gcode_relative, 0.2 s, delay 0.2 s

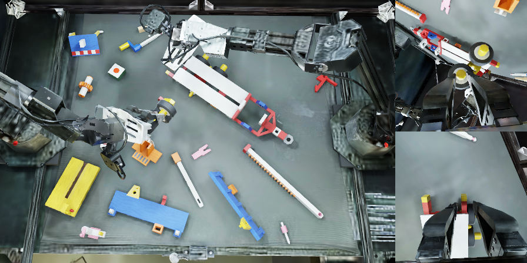R 227 48 84, 39 10 -92, 78 -56 27, 24. L -6 103 159, 38 -68 -63, 50 73 -47, 17. Camera -362 5 993, 35 0 -93, 1 -100 0

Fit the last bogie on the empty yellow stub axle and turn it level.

T1 G91 G1 X0.2 Y0.2 Z0.3 A0.0 B0.0 C0.0 S24.0
T2 G91 G1 X0.0 Y0.0 Z0.0 A0.0 B0.0 C0.0 S0.0
